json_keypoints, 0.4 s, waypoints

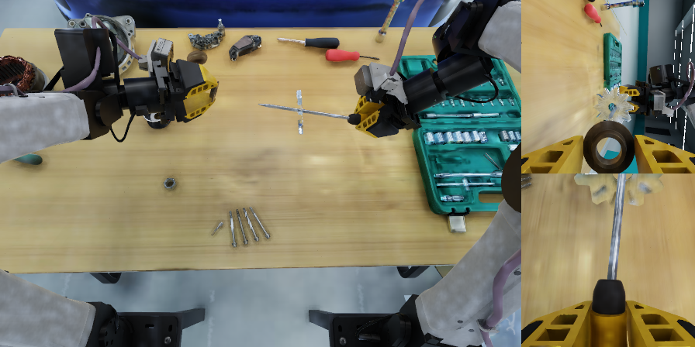R 369 -195 98, -1 66 -75, 100 3 1, 22. L 396 85 146, 32 -92 -25, 4 -25 97, 35. Camera 64 -3 550, 40 -1 -92, 0 -100 1
{"right": {"points": [370.9, -274.3, 188.1, 348.4, -195.7, 97.7, 390.0, -194.5, 98.0]}, "left": {"points": [357.7, 194.5, 175.8, 397.1, 77.9, 173.0, 394.7, 91.5, 119.4]}}

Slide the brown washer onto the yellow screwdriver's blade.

{"right": {"points": [369.5, -274.5, 186.9, 358.2, -195.4, 96.8, 378.1, -194.9, 96.9]}, "left": {"points": [346.1, 162.4, 164.9, 378.2, 45.6, 165.8, 369.8, 47.6, 134.6]}}
